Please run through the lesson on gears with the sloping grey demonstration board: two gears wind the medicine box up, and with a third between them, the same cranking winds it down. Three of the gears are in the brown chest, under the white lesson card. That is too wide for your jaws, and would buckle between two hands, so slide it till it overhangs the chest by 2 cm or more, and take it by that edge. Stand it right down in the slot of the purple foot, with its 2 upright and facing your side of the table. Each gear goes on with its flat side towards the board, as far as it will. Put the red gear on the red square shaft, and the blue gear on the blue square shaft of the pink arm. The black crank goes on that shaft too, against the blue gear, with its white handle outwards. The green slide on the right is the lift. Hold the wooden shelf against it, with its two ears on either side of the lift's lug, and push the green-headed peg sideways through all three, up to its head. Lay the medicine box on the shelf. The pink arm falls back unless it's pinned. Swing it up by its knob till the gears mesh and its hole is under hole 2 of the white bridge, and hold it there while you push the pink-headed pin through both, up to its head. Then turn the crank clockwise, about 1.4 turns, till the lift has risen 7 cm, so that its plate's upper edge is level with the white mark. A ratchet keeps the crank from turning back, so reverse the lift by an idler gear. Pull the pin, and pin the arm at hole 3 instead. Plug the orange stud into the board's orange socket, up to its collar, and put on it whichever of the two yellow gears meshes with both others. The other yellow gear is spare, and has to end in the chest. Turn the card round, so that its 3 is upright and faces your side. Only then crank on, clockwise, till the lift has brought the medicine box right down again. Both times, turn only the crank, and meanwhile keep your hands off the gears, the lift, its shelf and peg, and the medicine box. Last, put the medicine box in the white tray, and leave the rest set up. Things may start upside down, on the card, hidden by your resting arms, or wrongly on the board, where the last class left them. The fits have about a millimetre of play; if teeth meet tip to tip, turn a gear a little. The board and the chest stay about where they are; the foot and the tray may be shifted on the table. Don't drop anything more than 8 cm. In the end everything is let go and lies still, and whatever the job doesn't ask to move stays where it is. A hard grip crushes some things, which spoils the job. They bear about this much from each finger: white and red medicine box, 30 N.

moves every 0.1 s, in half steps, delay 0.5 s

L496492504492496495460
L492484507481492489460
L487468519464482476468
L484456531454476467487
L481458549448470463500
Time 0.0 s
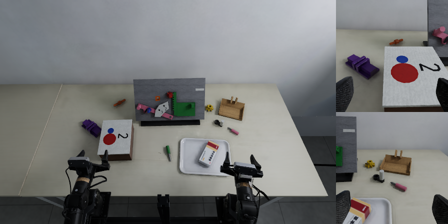C556 R572714333515523596599499485098 L415716341502528596600500498099

L482466561445468461500
L477482574444466466500
L471494582444466470500
L468514590444466472500
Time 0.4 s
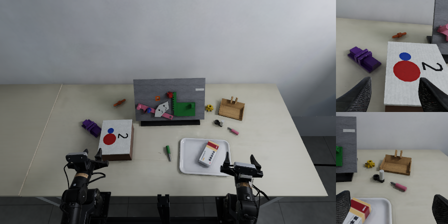C556 R572714333515523596599499485098 L413713342499541591600494504055

L466528594444464472500
L466550598444462472500
L466566598444460474500
L466590592444460478500
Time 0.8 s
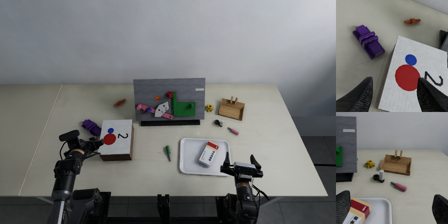C556 R572714333515523596599499485098 L409708353495567574594478526054

L466602588445462480500
L467616576447464485500
L468622564451466487500
L477600544461474492500
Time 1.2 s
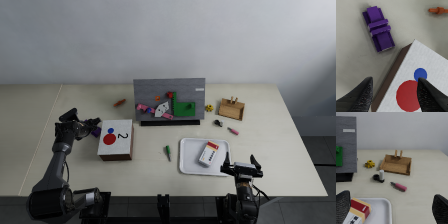C556 R572714333515523596599499485098 L403715369494589546583479551054

L482576527472482494500
L489538511484490497500
L492514505492494499500
hold
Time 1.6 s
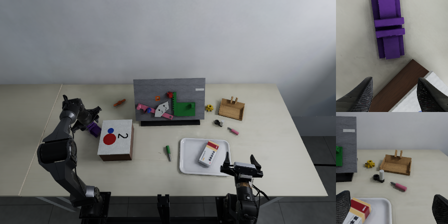C556 R572714333515523596599499485098 L398733384498599516569490572054

hold
hold
hold
hold
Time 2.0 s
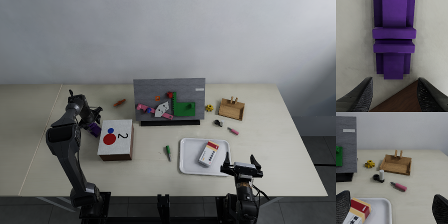C556 R572714333515523596599499485098 L395745388501600502562498579054

hold
hold
L500512500
L500524502500502502500
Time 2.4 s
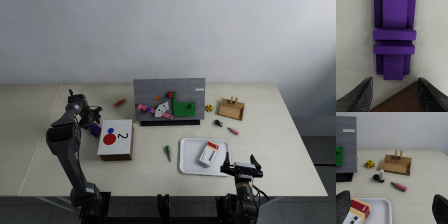C556 R572714333515523596599499485098 L395745389501600501561499579054

L500544504
L500560502
L502564504
L502560504
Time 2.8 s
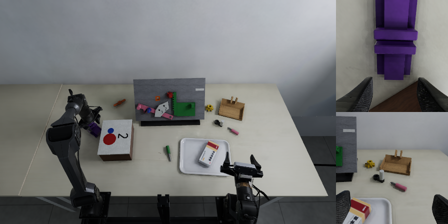C556 R572714333515523596599499485098 L395745388501600500560499580054

L502542504
L502528504
L502516502
L502510502
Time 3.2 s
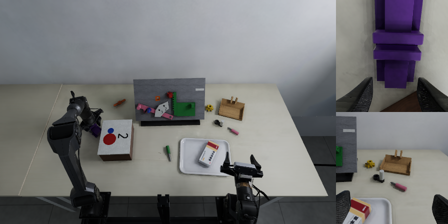C556 R572714333515523596599499485098 L394753388501600499560501580054

L504506500
L504506500
L504506500
L504506502
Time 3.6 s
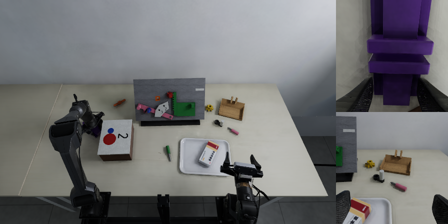C556 R572714333515523596599499485098 L394758388500600499560501580054

L502504502
hold
hold
hold
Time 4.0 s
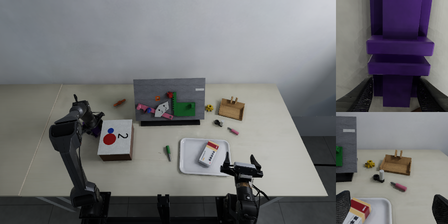C556 R572714333515523596599499485098 L394758388500600499560501580054

hold
hold
hold
L500500500500502500460
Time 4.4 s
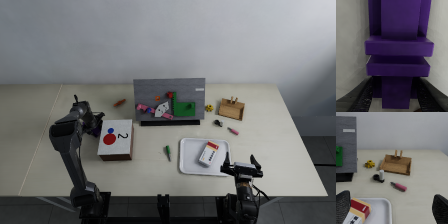C556 R572714333515523596599499485098 L394759388500600500560500580054

L500500500500502500460
L500500500500502500462
L500500500500500500471
L500500500500500500471
L500500500500500500471
L500490498
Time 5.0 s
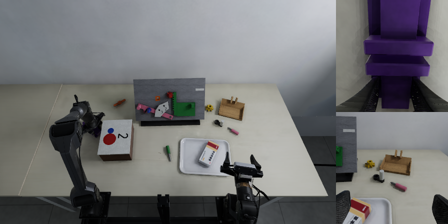C556 R572714333515523596599499485098 L395759388500600500561500580035

L500478498
L503448508504500502490
L503418520510502501490
L510388555522502503490
L512366591538502506490
L523356613549504507490
L534352618555504506490
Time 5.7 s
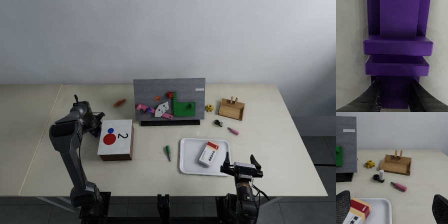C556 R572714333515523596599499485098 L395759388500600500561500580030

L551348609554506503490
L563344602554508503490
L578338589554510499490
L589336580554510497490
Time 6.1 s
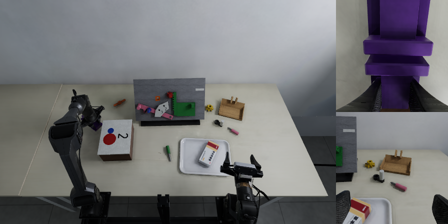C556 R572714333515523596599499485098 L396747395499600508562495578030

L602338566552512495490
L614340553552514491490
L624348534547516489490
L632354522545518487490
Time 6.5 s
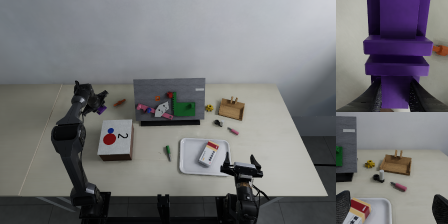C556 R572714333515523596599499485098 L405730411498596530566479572030

L640370501539520485490
L647382486535522486490
L648404468527524484490
L647420456523524484490
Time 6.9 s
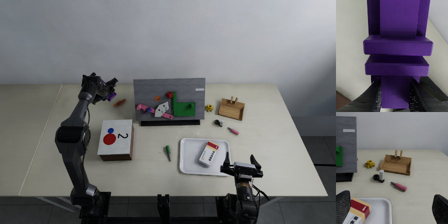C556 R572714333515523596599499485098 L422713420503588547571465561030

L638444441515524487490
L634464429509524487490
L621482418505524490490
L613494413501524492490
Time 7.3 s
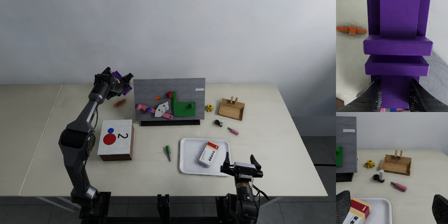C556 R572714333515523596599499485098 L445702418514582555575455548030

L600504405500524494490
L592512400498524494490
L579520395496522496490
L571524391494522498490
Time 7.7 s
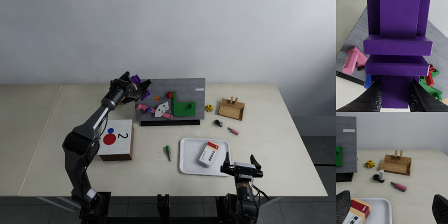C556 R572714333515523596599499485098 L468702407525582552580453537030

L557530388492520501490
L547536385490520503490
L533540384490520505490
L523544384490520507490
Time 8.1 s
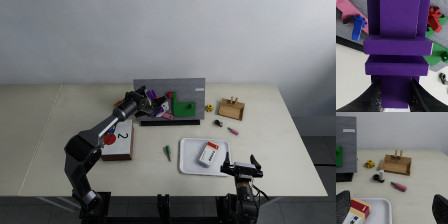C556 R572714333515523596599499485098 L484712388529587540586458529030

L508546383489520509490
L497548384489520511490
L481548385489518513490
L471550386489518515490
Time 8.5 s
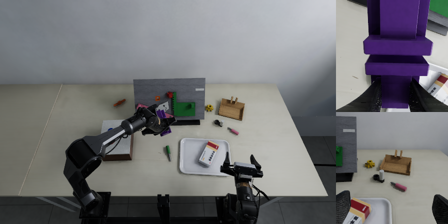C556 R572714333515523596599499485098 L491724367527593526592467522030

L455550391489516517490
L445550395489516519490
L448552415491514517490
L457554431493510512490
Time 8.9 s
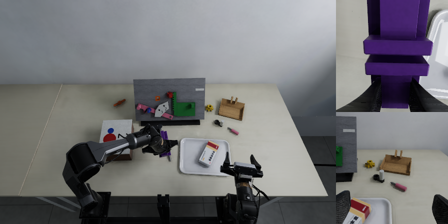C556 R572714333515523596599499485098 L490737345518598513597481513030

L482546463496506504490
L499544484
L510528497
L512516501502498494490
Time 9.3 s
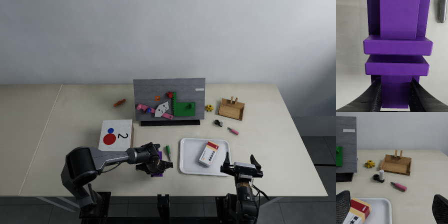C556 R572714333515523596599499485098 L480749325504600502600496503030

L512502501
L508500499
L508500499
L508500499
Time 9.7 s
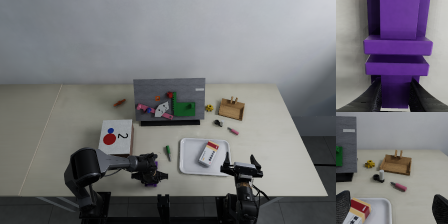C556 R572714333515523596599499485098 L474758318498600500600502498030

L508500499
L508500499
L506500500
L504500500
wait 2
L500500500500500500535
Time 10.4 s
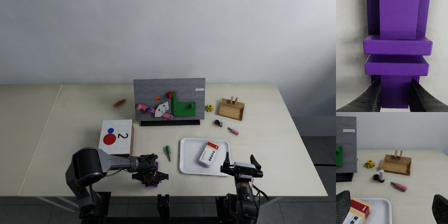C556 R572714333515523596599499485098 L475759318499600500600501498030

L500500500500500500535
L500500500498500500529
L496500498498500502510
L494500498
L494500500
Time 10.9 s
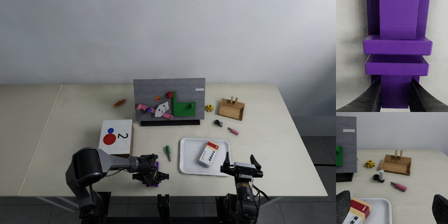C556 R572714333515523596599499485098 L475759318500600500600500499033

L496500500
hold
L496490500
L496478500
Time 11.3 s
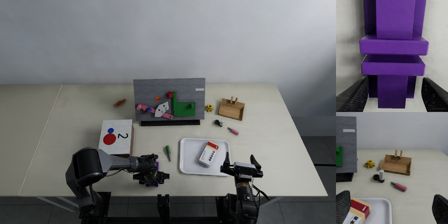C556 R572714333515523596599499485098 L476759318502600500600498500064

L492448507500496502500
L493420516502490500500
L475404542502466498500
L454402563502446500500
L427414585502426500500
L410424594502416500500
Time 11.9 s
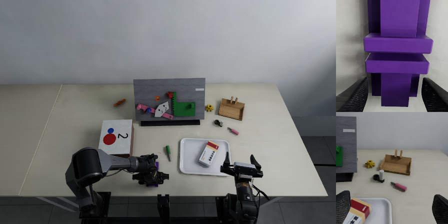C556 R572714333515523596599499485098 L475758318500600500600500500064

L396438597502414500500
L390446595502414500500
L382456592502418500500
L377462588502420500500
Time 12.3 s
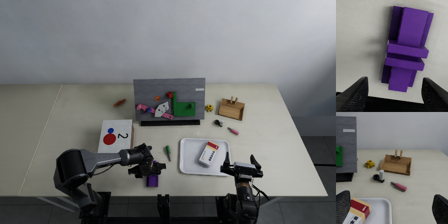C556 R572714333515523596599499485098 L471744324500600499598500519064

L373472584502424502500
L371478580502428502500
L369484577502430502500
L364494573500432502500
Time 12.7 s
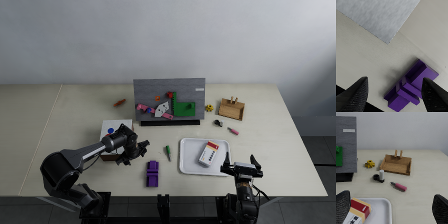C556 R572714333515523596599499485098 L454735340500600499578500563064

L364500569500436502500
L364504565500440502500
L391506551502454502500
L416504537502466502500
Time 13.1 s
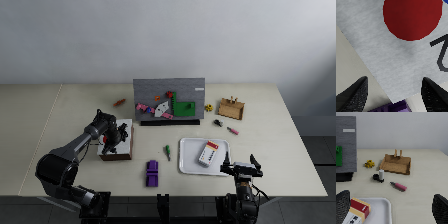C556 R572714333515523596599499485098 L433731354501600500544500590064

L453502521502480502500
L477498514502490504500
L489496509
L491496509
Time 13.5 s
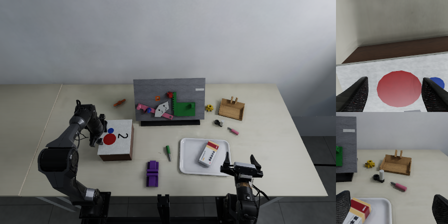C556 R572714333515523596599499485098 L412732365501600500509500600064

L492496507
L492496505
L494498504
L496498504
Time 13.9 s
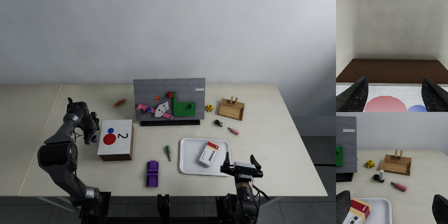C556 R572714333515523596599499485098 L405733368501600500498500600064

L498498504
hold
hold
hold
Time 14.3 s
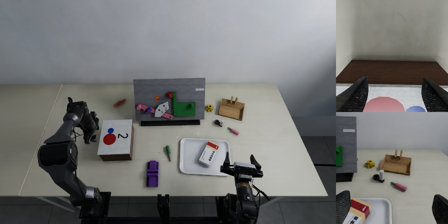C556 R572714333515523596599499485098 L404733368500600500498500600064

hold
R502480506504502504460 L500508498
R507462510508504507460 L502516498
R506416528517506519460 L502528498
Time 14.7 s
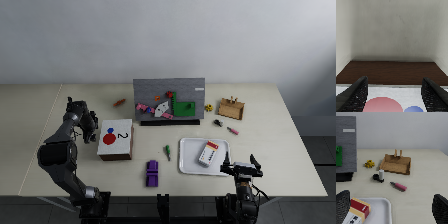C556 R572714333515523596599499485098 L404732369499600501497499600064

R505378544524506529473 L502538496498502498500
R496358568528502536486 L504534496
R487356585529496540500 L506524496
R469372604525488542500 L516514495
R455386617521482545500 L526508494
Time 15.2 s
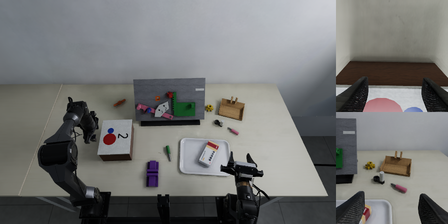C556 R572711333515522596599501485059 L403733369499600501497499600064

R440412626515478547500 L538506496
R428432631511474547500 L546506495
R410462628505468546500 L548506495
R394482623503462542500 L548504495
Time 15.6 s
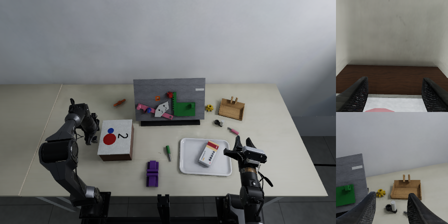C556 R571691344511512599597522487039 L403737369499600501497499600064

R377508608496458538500 L544504493
R368522595492456537500 L540504493
R361542577488456533500 L526504494
R358546563486458531500 L516504495
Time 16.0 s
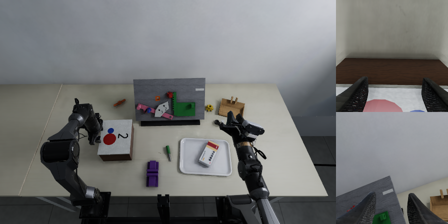C556 R561678365496507600588547500039 L408738369499600500498500600064

R355556545484458529500 L510504495
R356564533482458527500 L508504495
R355570517480460525500 L506504496
R356574507478460525500 L506504496
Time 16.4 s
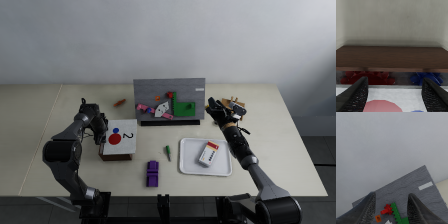C556 R542682383473509596573566515039 L414738369499600500498500600064

R357580491477462524500 L506504496
R360582481475462522500 L504502496
R366586467475462520500 L502502496
R371586458473464518500
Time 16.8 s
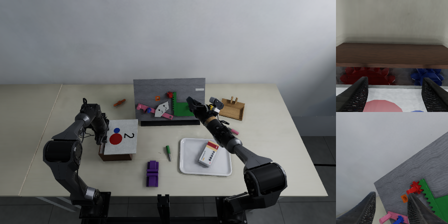C556 R516695391448513584555581521039 L415738369499600500497500600064

R376588444473464516500
R382588435473464514500
R389590425473466512500
R395590419471466510500
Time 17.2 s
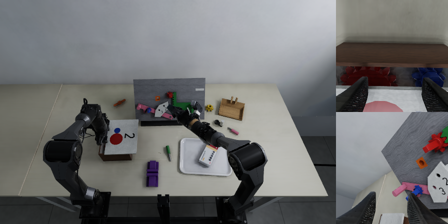C556 R496708389432517571542589518039 L416738369499600500498500600064

R417570431476472508500
R436552444482478507500
R462524468492488505500
R481508487498494504500
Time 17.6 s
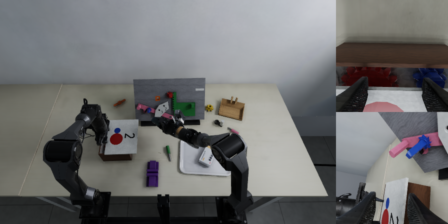C556 R476724380419522554532594510039 L416738369499600500498500600064

R492498499
R494496500
R496496500
R496496500
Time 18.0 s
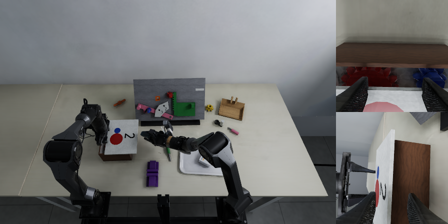C556 R463737369411526538528596500039 L416738369499600500498500600064

hold
hold
hold
hold
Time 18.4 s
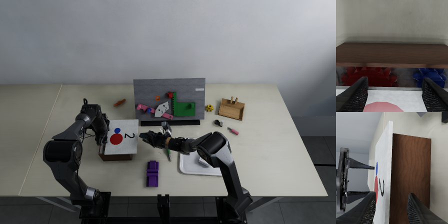C556 R462737368411525537527596500039 L416738369499600500498500600064

hold
R492502503 L494496498
R484502505 L488490499
R469502510 L476476498
